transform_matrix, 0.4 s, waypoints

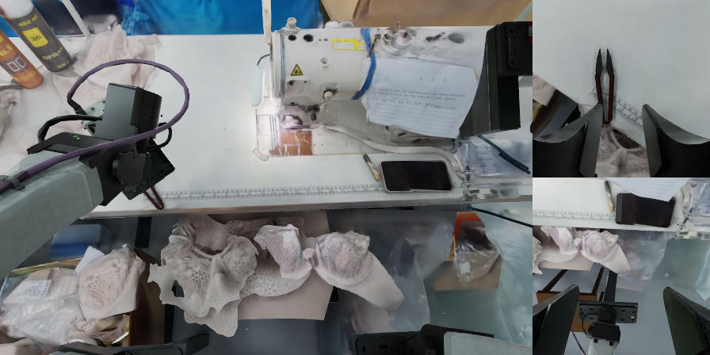R 274 -289 298, 45 2 -89, 3 -100 -1, 87. L 335 225 72, 50 33 -80, 60 -80 4, 41. Camera 79 14 575, 43 -4 -90, -5 -100 2
right matrix: 0.893 0.033 0.448 0.274 0.025 -0.999 0.024 -0.289 0.449 -0.011 -0.893 0.298; gripper: 0.087
left matrix: 0.627 0.597 0.500 0.335 0.501 -0.801 0.328 0.225 0.596 0.045 -0.801 0.072; gripper: 0.041

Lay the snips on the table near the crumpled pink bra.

right matrix: 0.893 0.033 0.449 0.274 0.025 -0.999 0.025 -0.289 0.449 -0.011 -0.893 0.298
left matrix: 0.635 0.601 0.486 0.332 0.487 -0.799 0.352 0.234 0.600 0.013 -0.800 0.061; gripper: 0.040
